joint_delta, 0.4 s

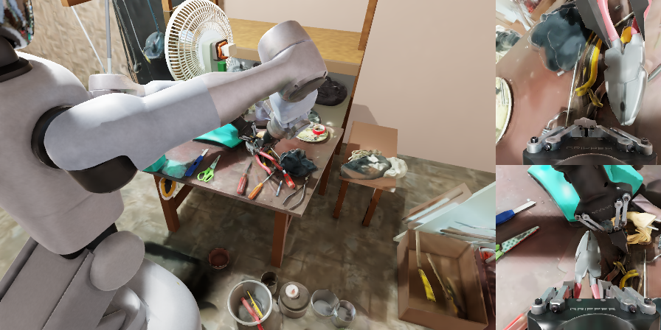R joints 47 56 -119 74 87 -5 -31, 594 -173 69, 22 48 -85, 91 -42 0, 32. L joints -5 -89 41 -32 13 -10 44, 696 -137 16, 29 -56 -77, -76 36 -54, 0. Camera -199 -592 766, 66 38 -65, 50 -86 0

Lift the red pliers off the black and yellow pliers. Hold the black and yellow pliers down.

R513480517602585438655468 L498513497471499519511500
